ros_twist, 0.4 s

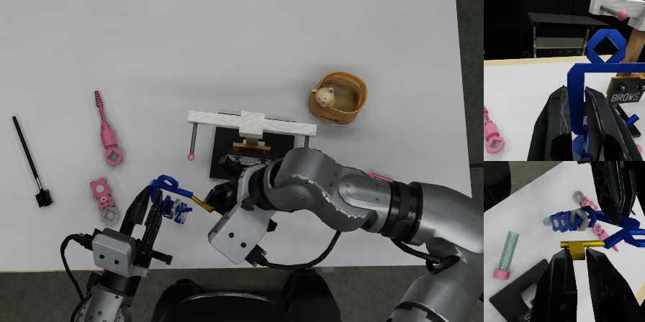R 206 36 204, -6 61 -79, 53 69 49, 11. L 220 120 179, 94 -33 -3, -33 -94 12, 13. Camera 109 0 1028, 18 0 -98, -1 -100 0

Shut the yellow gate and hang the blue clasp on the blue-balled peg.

right_twist: {linear: {x: -0.006, y: 0.006, z: -0.021}, angular: {x: 0.58, y: -0.23, z: -0.23}}
right_gripper: {position: 0.000}
left_twist: {linear: {x: -0.001, y: 0.001, z: -0.003}, angular: {x: 0.00, y: 0.00, z: 0.00}}
left_gripper: {position: 0.000}
